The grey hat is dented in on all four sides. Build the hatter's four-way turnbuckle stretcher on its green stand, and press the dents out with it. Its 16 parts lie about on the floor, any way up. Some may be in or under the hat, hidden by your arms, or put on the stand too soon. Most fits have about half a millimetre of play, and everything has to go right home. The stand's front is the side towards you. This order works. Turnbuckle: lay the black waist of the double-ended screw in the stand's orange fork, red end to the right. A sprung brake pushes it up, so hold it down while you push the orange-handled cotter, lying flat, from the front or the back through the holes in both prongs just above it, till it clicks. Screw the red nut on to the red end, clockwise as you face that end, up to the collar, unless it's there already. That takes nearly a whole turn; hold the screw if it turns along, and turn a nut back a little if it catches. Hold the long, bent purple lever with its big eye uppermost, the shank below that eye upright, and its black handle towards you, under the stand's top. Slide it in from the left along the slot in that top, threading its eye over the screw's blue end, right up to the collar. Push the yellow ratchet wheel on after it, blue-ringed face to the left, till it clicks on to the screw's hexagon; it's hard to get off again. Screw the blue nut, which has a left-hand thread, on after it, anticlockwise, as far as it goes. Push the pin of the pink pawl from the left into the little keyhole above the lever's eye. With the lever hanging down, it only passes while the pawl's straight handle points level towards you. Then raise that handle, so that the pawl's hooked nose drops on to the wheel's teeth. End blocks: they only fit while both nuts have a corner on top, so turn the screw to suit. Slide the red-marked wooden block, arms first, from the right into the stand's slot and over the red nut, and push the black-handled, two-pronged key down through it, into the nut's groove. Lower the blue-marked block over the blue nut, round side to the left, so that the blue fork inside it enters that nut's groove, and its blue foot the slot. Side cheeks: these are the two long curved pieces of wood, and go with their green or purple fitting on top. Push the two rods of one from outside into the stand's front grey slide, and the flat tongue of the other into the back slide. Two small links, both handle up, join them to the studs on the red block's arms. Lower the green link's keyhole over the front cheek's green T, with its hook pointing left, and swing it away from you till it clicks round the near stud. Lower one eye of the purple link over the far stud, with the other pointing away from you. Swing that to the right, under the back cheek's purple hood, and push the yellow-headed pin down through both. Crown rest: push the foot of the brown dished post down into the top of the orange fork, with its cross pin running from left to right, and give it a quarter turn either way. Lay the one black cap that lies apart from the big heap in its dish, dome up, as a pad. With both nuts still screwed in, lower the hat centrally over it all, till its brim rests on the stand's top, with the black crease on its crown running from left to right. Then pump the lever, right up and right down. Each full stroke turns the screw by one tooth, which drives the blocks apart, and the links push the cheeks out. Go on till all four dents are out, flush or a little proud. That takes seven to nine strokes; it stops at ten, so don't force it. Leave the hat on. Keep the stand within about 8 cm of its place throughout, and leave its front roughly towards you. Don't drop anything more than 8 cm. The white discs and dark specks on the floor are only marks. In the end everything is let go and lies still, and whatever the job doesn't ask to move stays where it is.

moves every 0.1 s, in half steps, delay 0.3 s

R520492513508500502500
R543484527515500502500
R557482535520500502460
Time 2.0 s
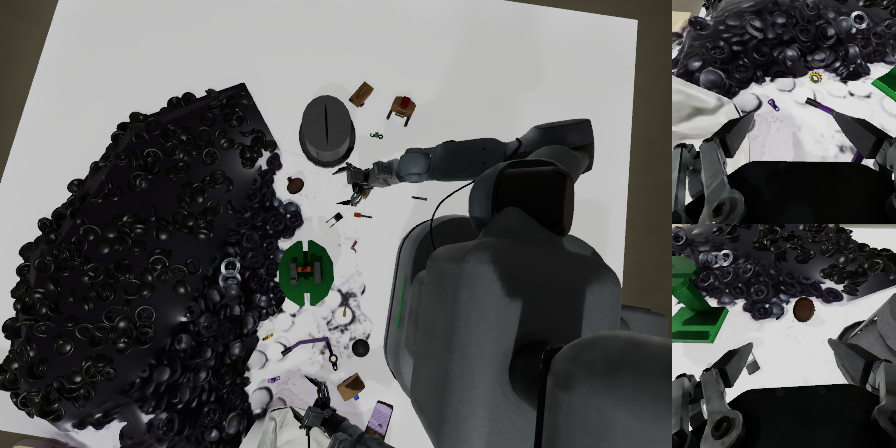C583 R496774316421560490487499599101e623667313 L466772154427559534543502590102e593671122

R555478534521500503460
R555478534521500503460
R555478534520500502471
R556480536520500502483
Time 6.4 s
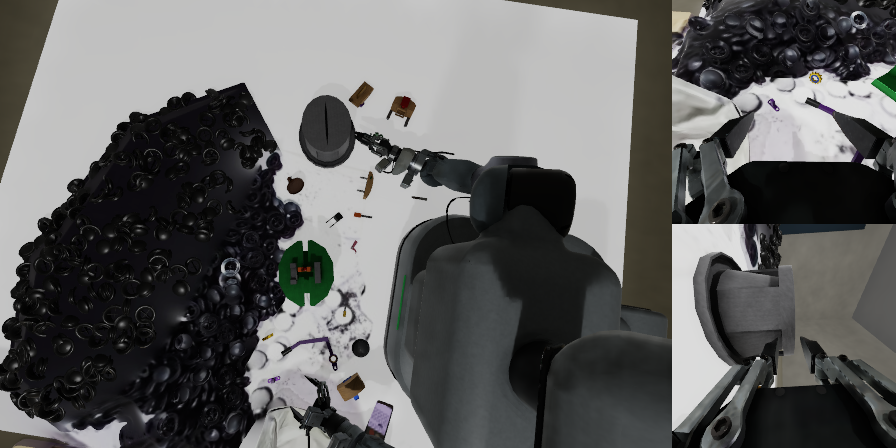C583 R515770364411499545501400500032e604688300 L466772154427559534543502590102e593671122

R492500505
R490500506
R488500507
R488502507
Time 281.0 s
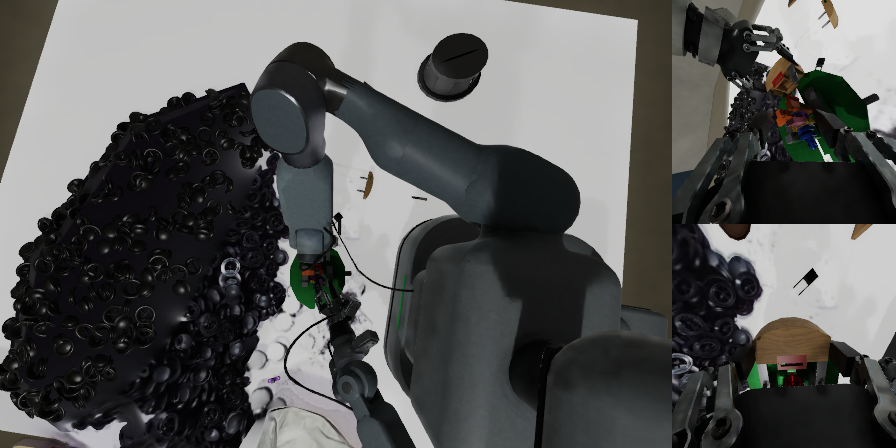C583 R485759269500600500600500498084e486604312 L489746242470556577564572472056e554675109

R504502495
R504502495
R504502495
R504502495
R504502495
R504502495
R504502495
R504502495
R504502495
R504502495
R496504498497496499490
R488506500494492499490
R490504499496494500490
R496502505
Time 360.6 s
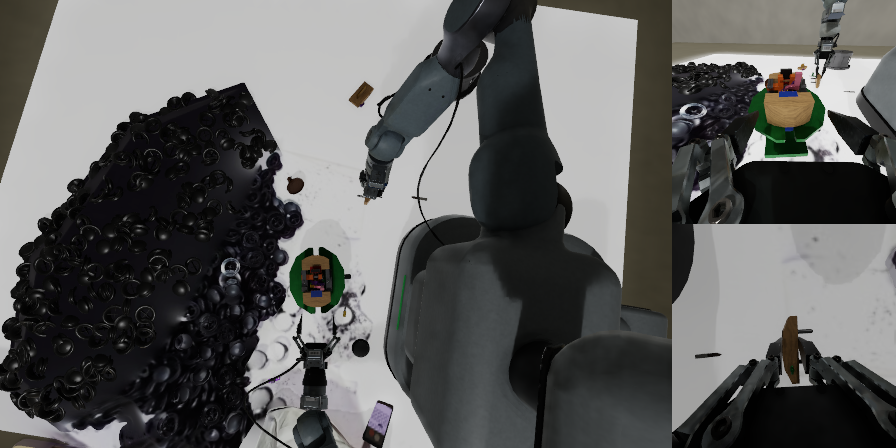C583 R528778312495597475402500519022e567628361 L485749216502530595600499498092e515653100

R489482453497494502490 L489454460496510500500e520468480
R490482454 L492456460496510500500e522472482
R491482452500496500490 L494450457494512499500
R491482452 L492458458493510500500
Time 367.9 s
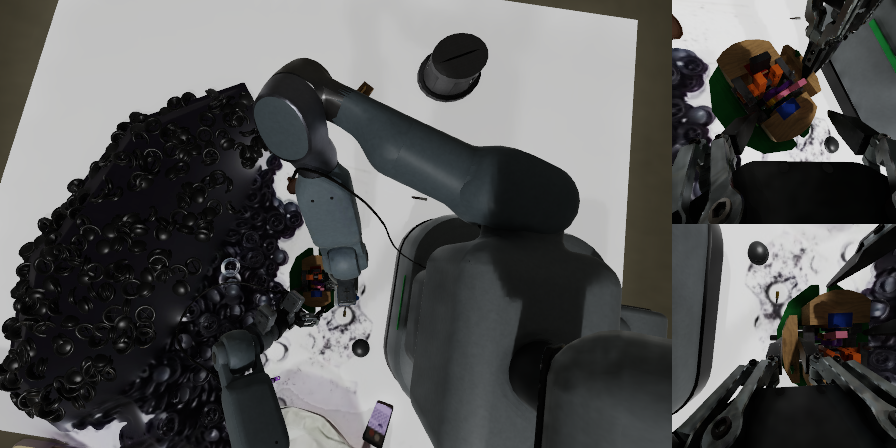C583 R501753237496597474400494494022e485611312 L485750228555576534577469445092e480653131

R486500500
R490500499
R496500500
R496500500
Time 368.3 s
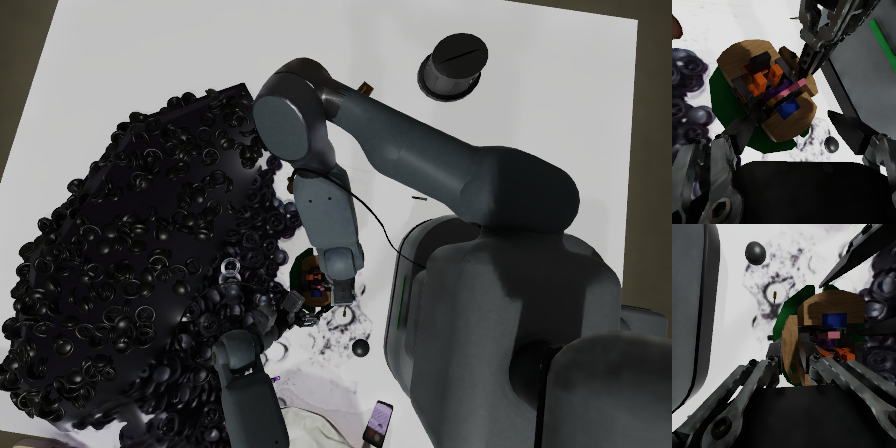C583 R499753237496597474400494494022e485610312 L485750228555576534577469445092e480653131

R496500500
R496500500
R496500500
R496500500
R496500500
R496500500
R496500500
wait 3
R497500499498502501514
R497500499498502501508
R497500499500502500506
R504500500
R504500500
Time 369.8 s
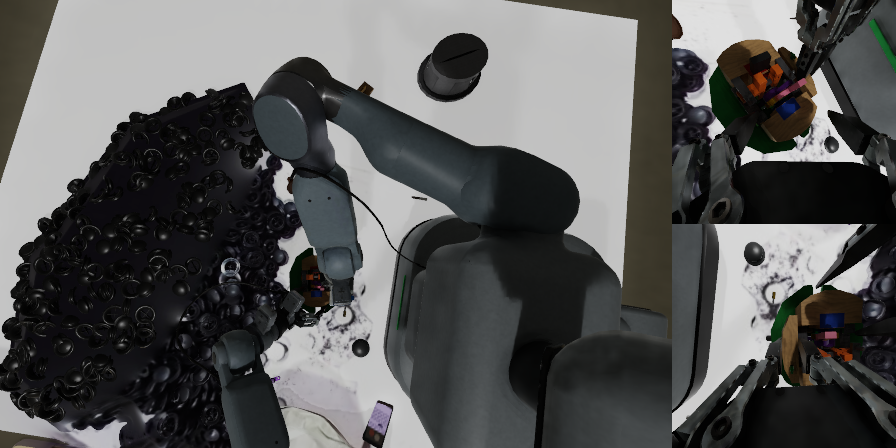C583 R499753237496596474400494494023e485610312 L485750228555576534577469445092e480653131

R504500500
R504500500
R504500500
R504500500
R504500500
R504500500
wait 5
R505474511498498501500
R506446525
R507462545490496504538
R509492558482492505538
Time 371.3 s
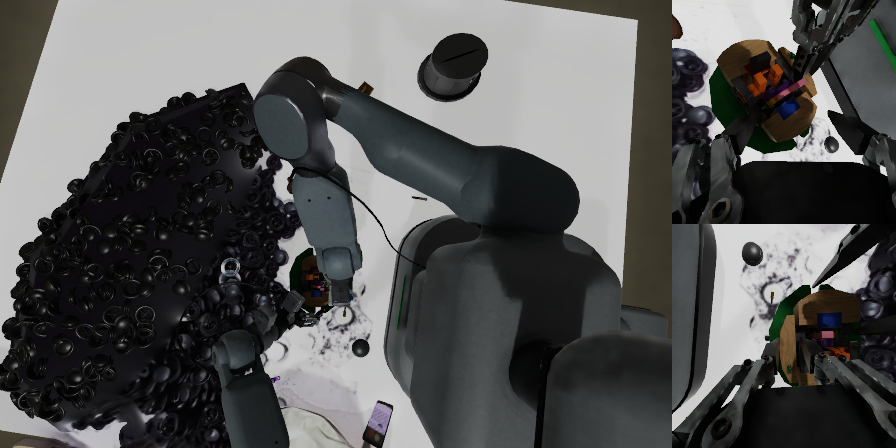C583 R498752237495596474400493495030e486609313 L485750228555576534577469445092e480653131

R518514576483494503527
R510516576484494505509
R508518576487496506500
R503520576488498507500e554508563
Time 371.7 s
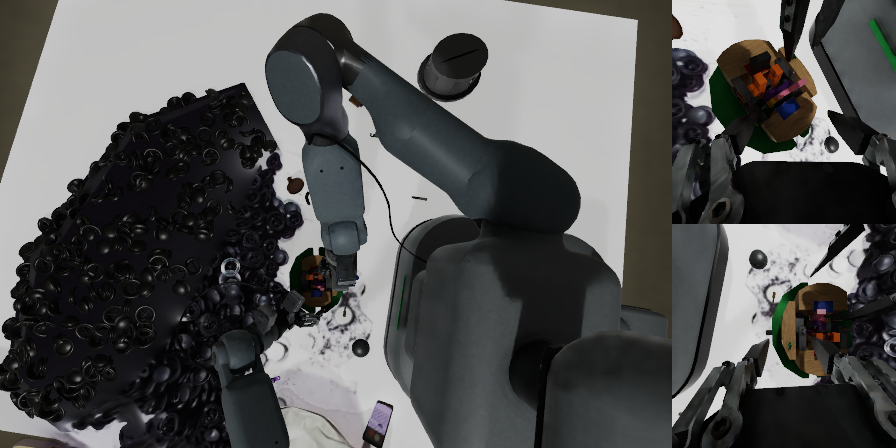C583 R499747245493593464401489491063e493602323 L485750228555576534577469445092e480653131

R505518575488500507500e558512562
R509520577490500506500
R507520574491500508500
R505520575492502510500
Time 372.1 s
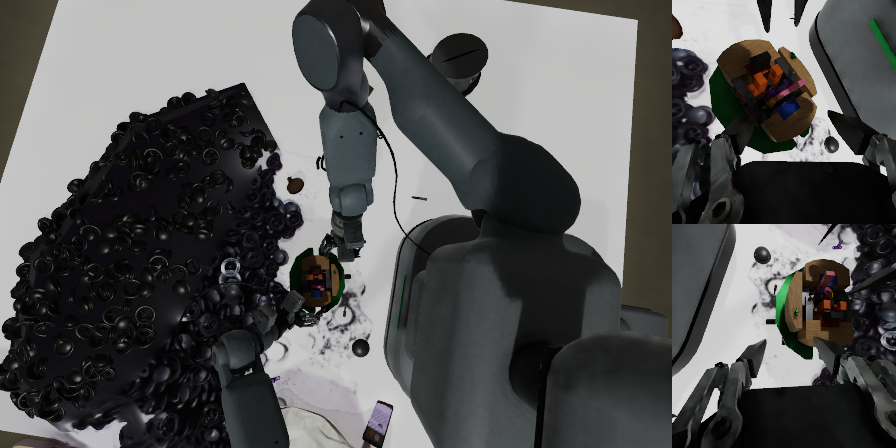C583 R501749259489588453402482489068e503602335 L485750228555576534577469445092e480653131

R508520576494502509500
R508520576495504508500
R505520575497504507500e558516539
R508520576498504508500e562516539
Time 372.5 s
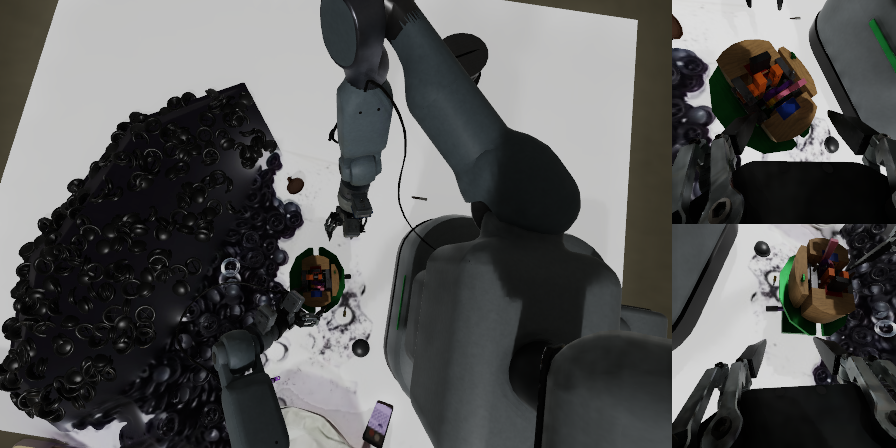C583 R503752273484583447404475490068e513605344 L485750228555576534577469445092e480653131

R505520575498506508500
R507520574500508507500
R508520576504508507500
R509518575503508505500e559512526
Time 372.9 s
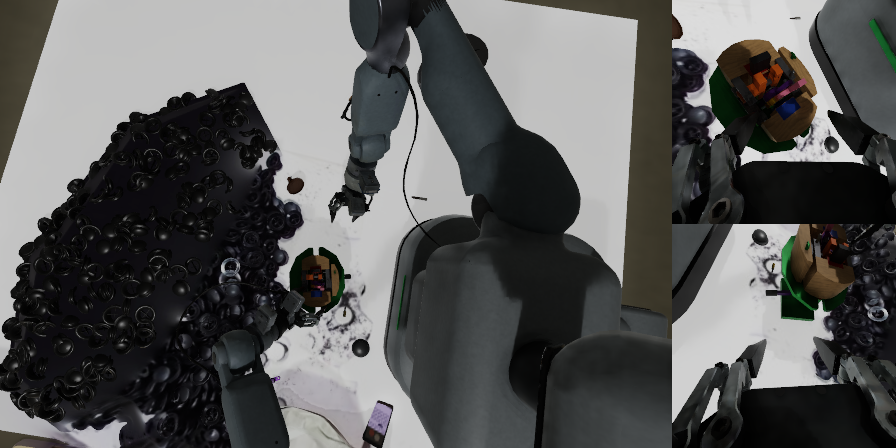C583 R504756287478580444405469494068e523607352 L485750228555576534577469445092e480653131

R508518573503510505500e565512528
R505518575506512506500
R504516571508510505500
R507518571508510502500
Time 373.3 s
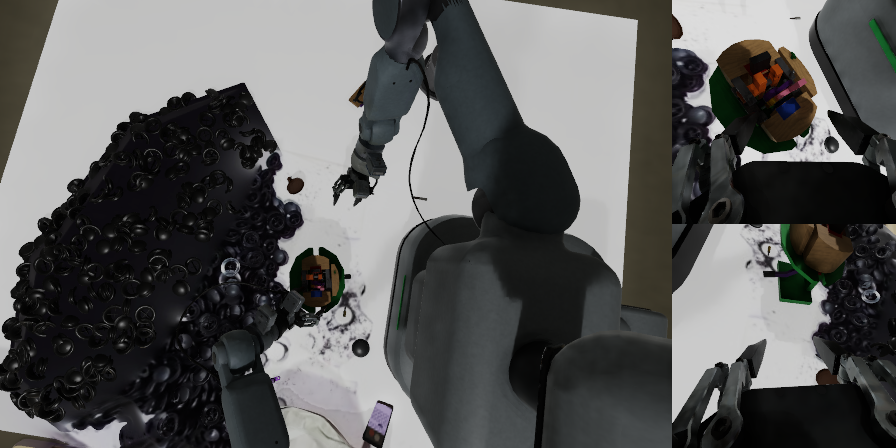C583 R506759301471579447406465499068e532610356 L485750228555576534577469445092e480653131

R510518572510512501500e548506512
R508518573510514501500e554506513
R508516573512514500500
R507516571513512499500
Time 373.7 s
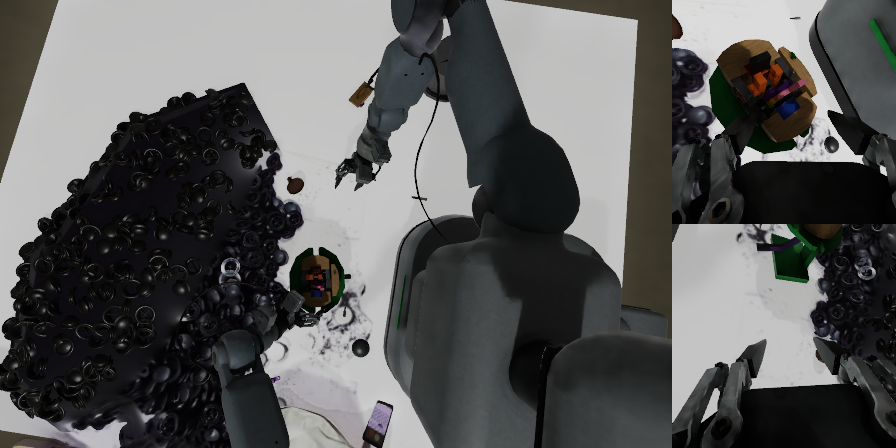C583 R506762315464581453408462504068e540611359 L485750228555576534577469445092e480653131

R509516570512514497500
R508516573514514496500
R509516575516514495500e532500506
R507516571515516493500e534500505
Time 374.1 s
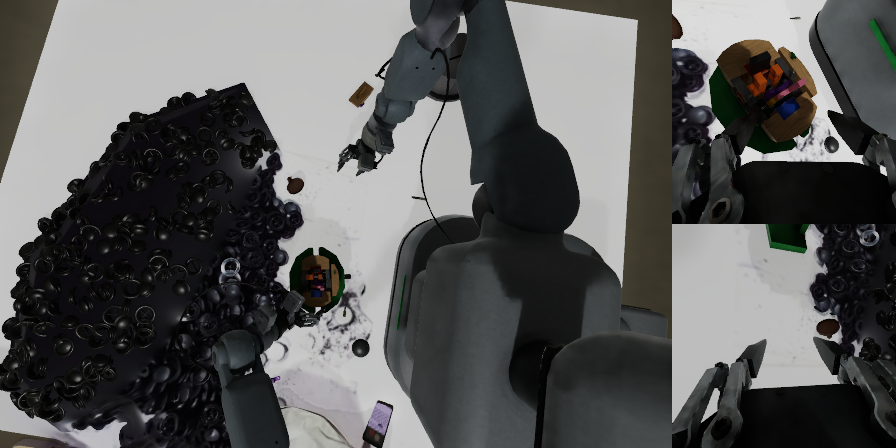C583 R508766329460584464408461511068e548612361 L485750228555576534577469445092e480653131

R504516571516518492500
R506516570518516491500
R508514568517516489500
R506514570516516488500
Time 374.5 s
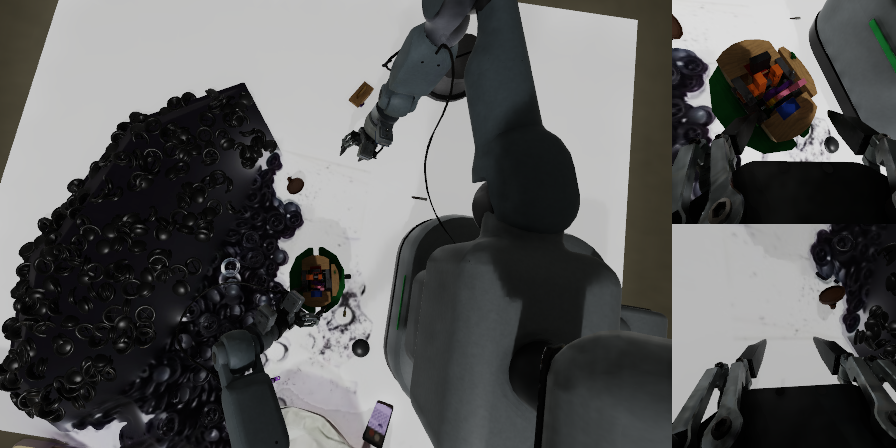C583 R510769344461589478408464518068e552612361 L485750228555576534577469445092e480653131

R503514569516516488500
R503514569518516487500e494506499
R508516568518516484500e492508498
R505514568516518485500
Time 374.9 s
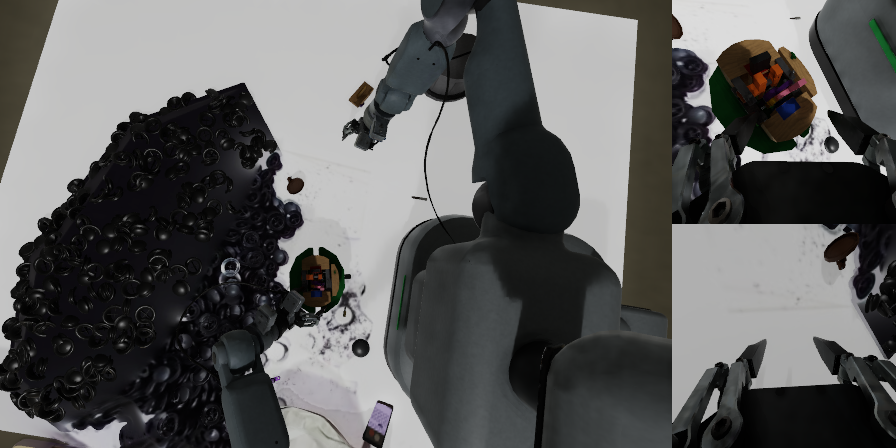C583 R512773358467594494408469525068e552612361 L485750228555576534577469445092e480653131

R506514570517518482500
R507514571518518479500
R506514570516518480500
R504514571518518479500
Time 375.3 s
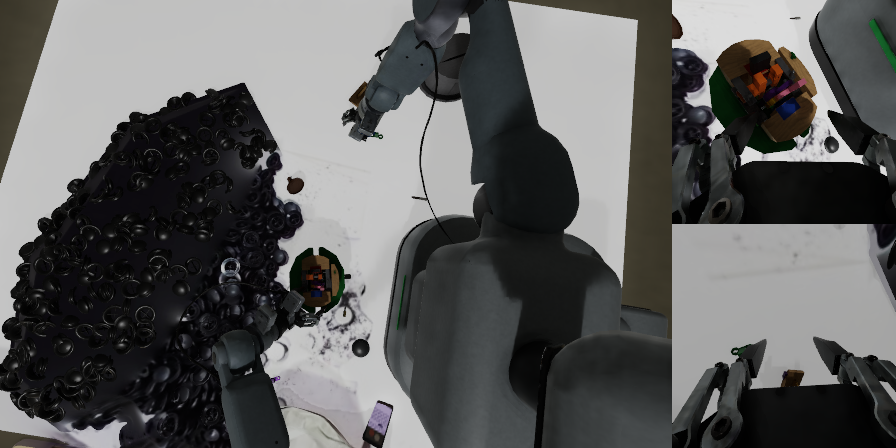C583 R514776372478597510409476534068e548614361 L485750228555576534577469445092e480653131

R508516573519518478500
R503514572517518478500e457536485
R507514574516518476500e459544481
R504512573517518478500
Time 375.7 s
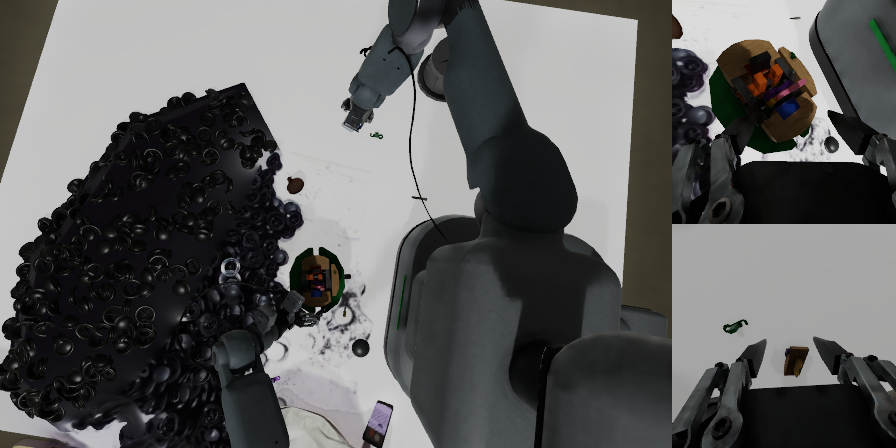C583 R516779386496597524412485545068e538618358 L485750228555576534577469445092e480653131

R498508549511510488500
R498506542510510489500
R510506541508514486500
R497506540509510487500
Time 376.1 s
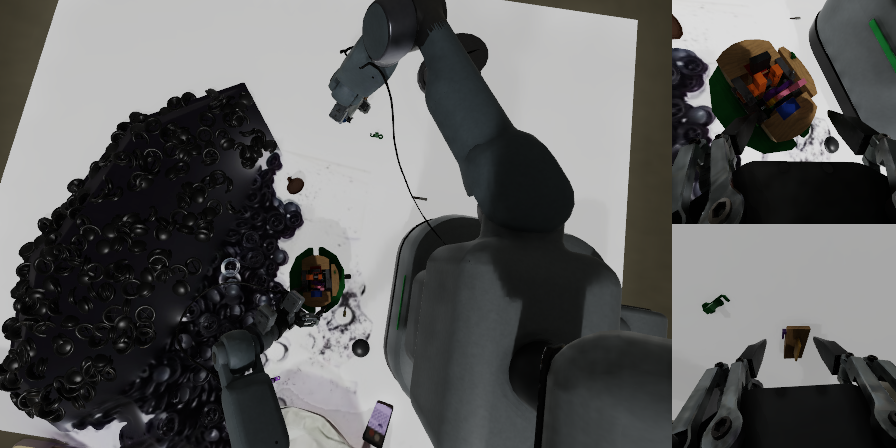C583 R517782398515593533416494554068e529626354 L485750228555576534577469445092e480653131

R500502538508508490500
R501506528506504494500
R502508522504504495500
R504508514
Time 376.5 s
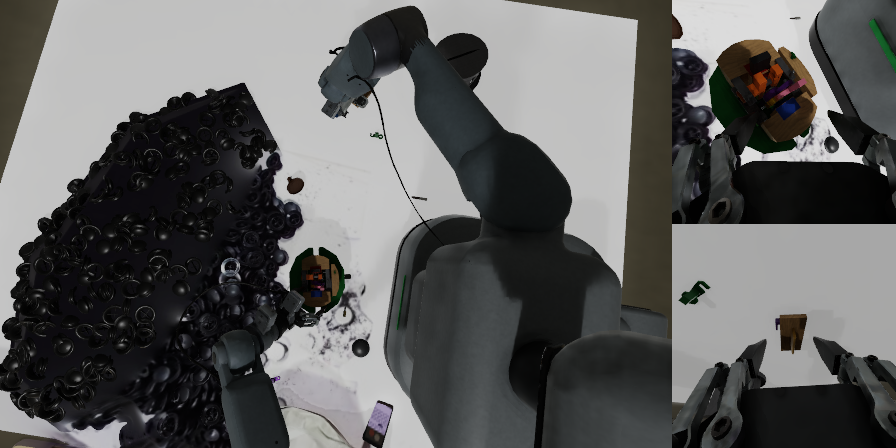C583 R519783405526590536421498561068e524633350 L485750228555576534577469445092e480653131

R499508513
R501506513502502499500
R502508511502502496500
R501508509502502496500
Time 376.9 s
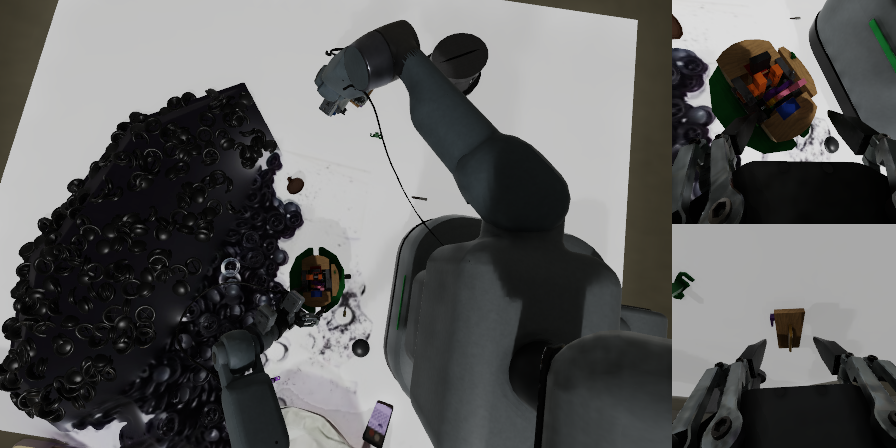C583 R519785409529588537422499563068e522638348 L485750228555576534577469445092e480653131

R500504507
R499500506
hold
hold
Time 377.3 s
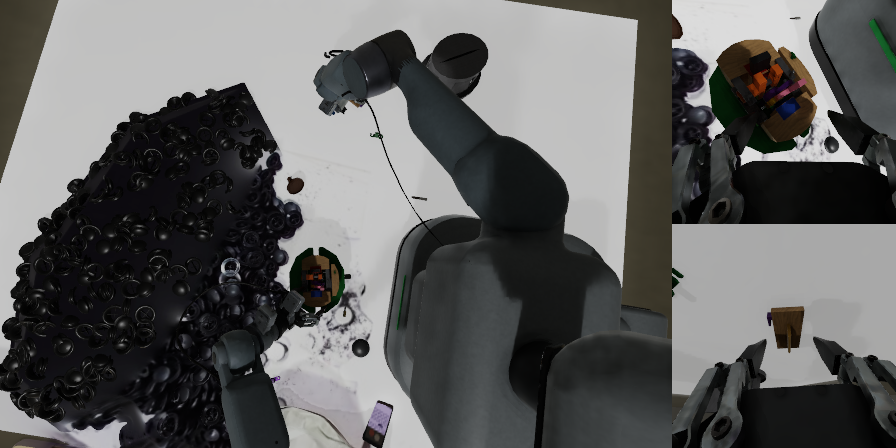C583 R520787411531587538423500564068e522642346 L485750228555576534577469445092e480653131

hold
hold
hold
hold
hold
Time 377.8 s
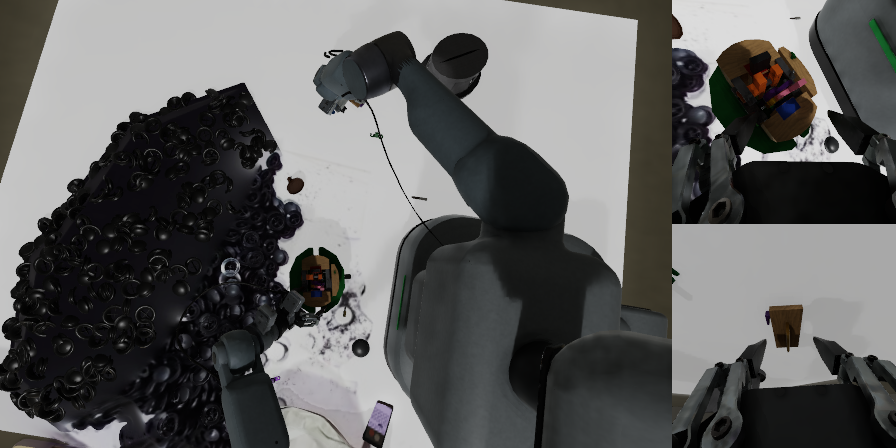C583 R520787411532587538423500564068e522642346 L485750228555576534577469445092e480653131

R505514504500500500488
R511526510500500500488
R513518509500500500492
R509514511
R505516511
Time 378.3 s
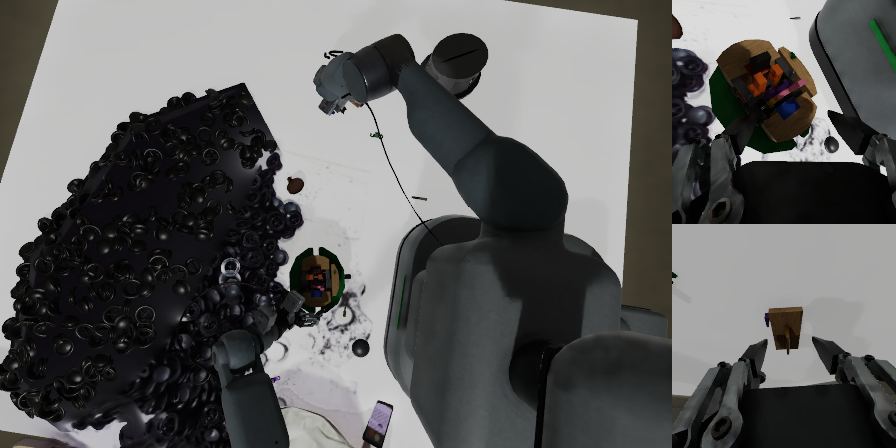C583 R520788411532587538423500564062e522644345 L485750228555576534577469445092e480653131

R509518511
R504510510
R503506508
R502508506
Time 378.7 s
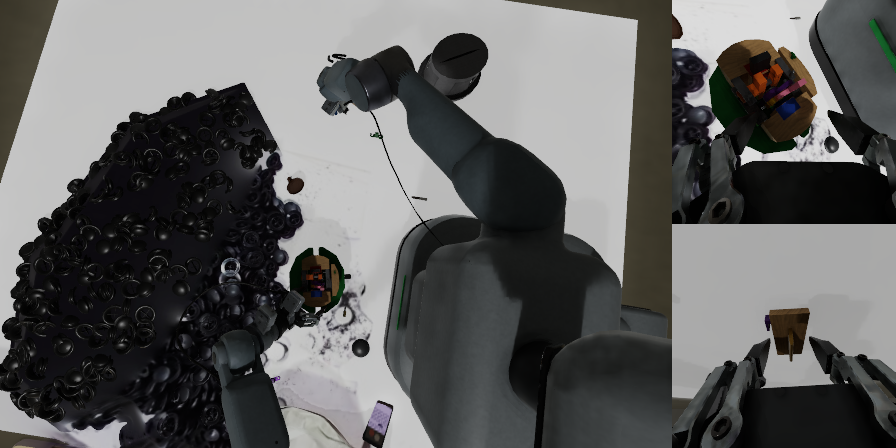C583 R522792413532587538423500564057e523650343 L485750228555576534577469445092e480653131

R504510507
R503508505
R503506505
R503508505
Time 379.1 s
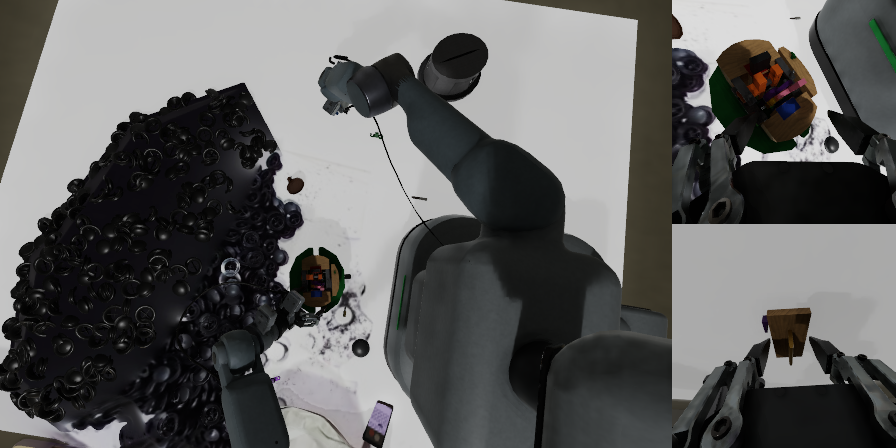C583 R523794414531587538423500564057e524653342 L485750228555576534577469445092e480653131

R502506503500500500460
R500502504500500500460
R499498503500500500460
R499498503502500499460
